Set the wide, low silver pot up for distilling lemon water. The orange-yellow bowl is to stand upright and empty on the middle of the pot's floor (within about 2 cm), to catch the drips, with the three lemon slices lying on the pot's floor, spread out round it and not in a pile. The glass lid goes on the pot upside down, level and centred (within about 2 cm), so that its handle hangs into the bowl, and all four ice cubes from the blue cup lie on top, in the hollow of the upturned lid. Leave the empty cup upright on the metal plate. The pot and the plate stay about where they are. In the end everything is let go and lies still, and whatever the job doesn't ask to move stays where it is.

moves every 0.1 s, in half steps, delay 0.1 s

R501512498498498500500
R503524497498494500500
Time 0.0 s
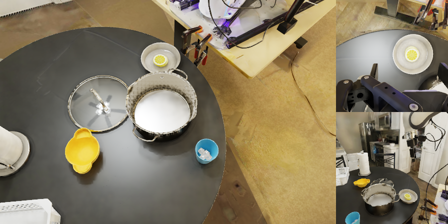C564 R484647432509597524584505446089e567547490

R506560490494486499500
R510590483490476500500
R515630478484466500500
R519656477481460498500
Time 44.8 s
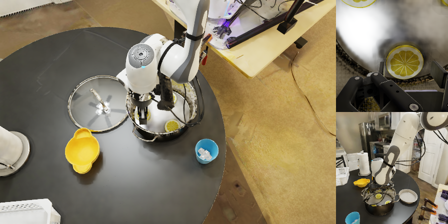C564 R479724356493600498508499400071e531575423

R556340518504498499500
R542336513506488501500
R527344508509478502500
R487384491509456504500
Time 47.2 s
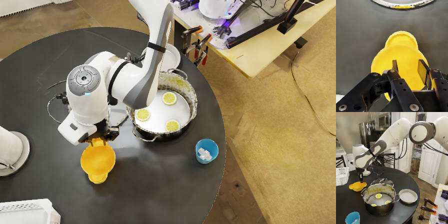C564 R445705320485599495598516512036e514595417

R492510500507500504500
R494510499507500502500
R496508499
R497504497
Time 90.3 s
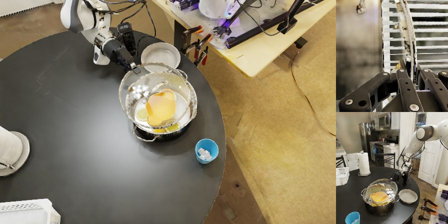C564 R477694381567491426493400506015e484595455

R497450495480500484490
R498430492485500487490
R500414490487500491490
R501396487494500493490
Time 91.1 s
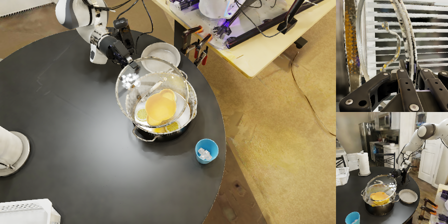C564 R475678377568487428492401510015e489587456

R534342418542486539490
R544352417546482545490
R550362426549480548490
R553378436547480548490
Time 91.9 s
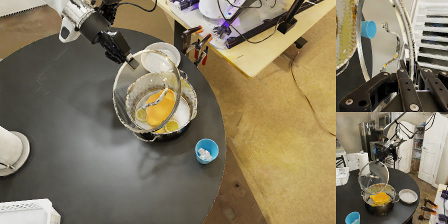C564 R482648354569551449542414470015e520559453

R539434447538484555490
R540446451536484557490
R539456456534486558490
R538466462533486560490
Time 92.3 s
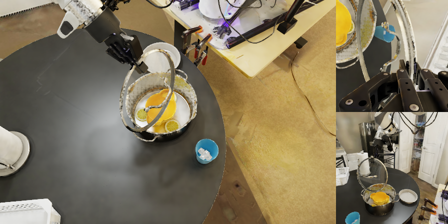C564 R489642347555577469567437461015e530555452

R536472469531486562490
R529476477528484563490
R525478484526484564490
R520482491524484566490
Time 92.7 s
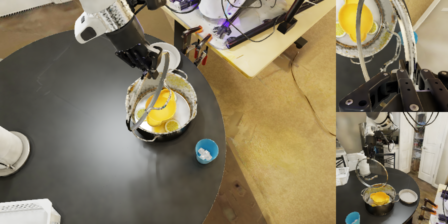C564 R495643343531594488585467460015e537553451

R518486498522484567490
R522492505519484570490
R525496510517482570490
R531504519517482570490
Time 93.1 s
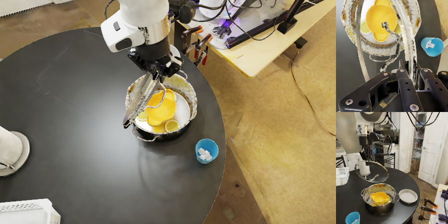C564 R498645343500600503594501466015e542552450

R535510525515480570490
R538522528513480571490
R540530529511478571490
R541542533509478572490
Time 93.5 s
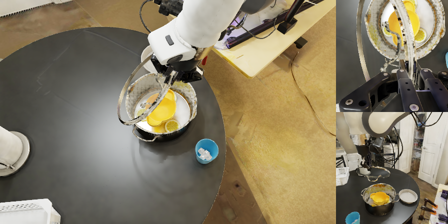C564 R505652346467594513591535476015e547552450

R541550535507476572490
R540560538505476573490
R537568536505476571490
R526560533506478567490
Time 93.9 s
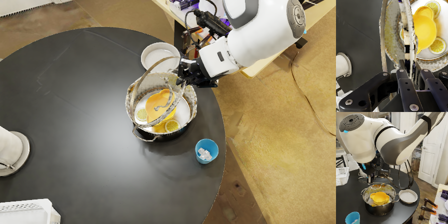C564 R513665352437577512576564488015e551553447

R517548527506482560490
R508522515503486547490
R501500504501490537490
R493478496500492527490
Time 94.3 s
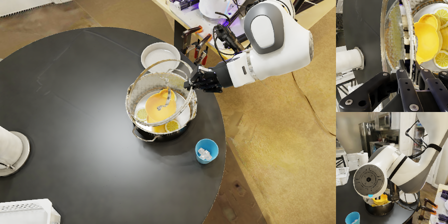C564 R517678357422562510561579494015e552556440

R488462493499494521490
R487454491498494517490
R489452490498494517490
R489454490499494515490
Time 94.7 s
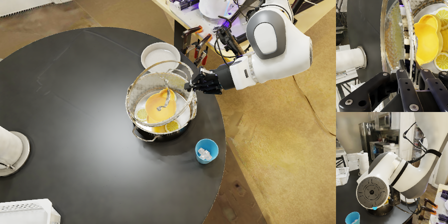C564 R517679357420560510559580494015e552557438

R490454492499494515490
R494458493499496513490
R497468497498496509490
R500480498
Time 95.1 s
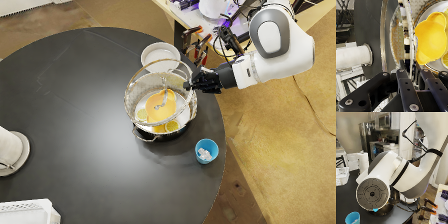C564 R516675356417555508555583495015e553557438

R499492502
R497502505
R496508507
R496508507
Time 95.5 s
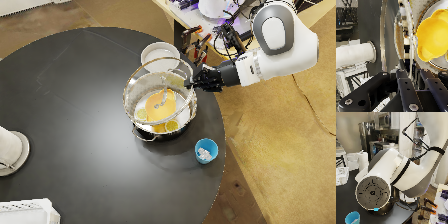C564 R516672356416554507554584495015e553556440

R499506504
R502504500
R503502497
R503502495
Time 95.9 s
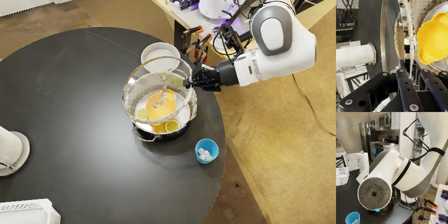C564 R516673356416554507554584496015e553556440

R501502496
R501502496
hold
R498514500
R495524505
R492538510
R493550512
R498554509
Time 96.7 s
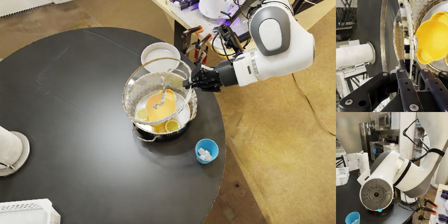C564 R515675357416554507554584495015e553557439

R503556503
R508554500
R512552497
R513554495
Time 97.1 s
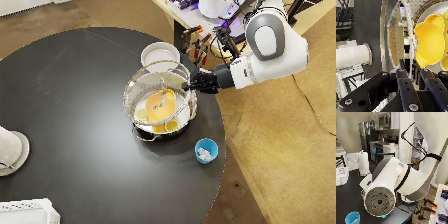C564 R515682359416554506554584496015e552559436

R513556493
R513560493
R515570492
R515580494503506497490
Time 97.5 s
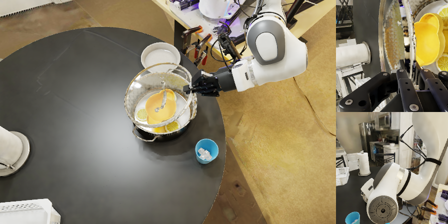C564 R517685358415553504553585495015e553561433

R516588496503506495490
R514586499505506495490
R512582499505506495490
R509574502505506495490
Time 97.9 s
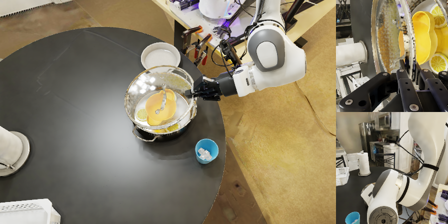C564 R518691357415553504553585496015e553564429

R507570502503506495490
R505558503503506495490
R503550503503506495490
R501544504503508495490
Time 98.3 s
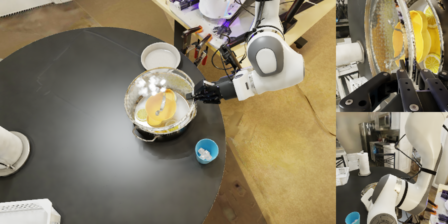C564 R519695357415553504553585496015e552566426

R501540506503506495490
R501540506503506495490
R501536506503506495490
R501528506503506495490
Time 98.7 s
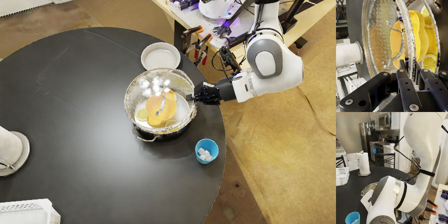C564 R519698357415553505553585496015e552568424

R501518504503504495490
R507508502
R507500502
R507496504
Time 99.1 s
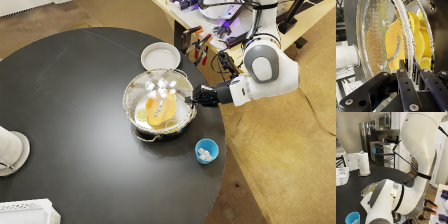C564 R518701357416554507553584496015e552570422

R505496505
R505496505
R505496505
R503494503500500492514
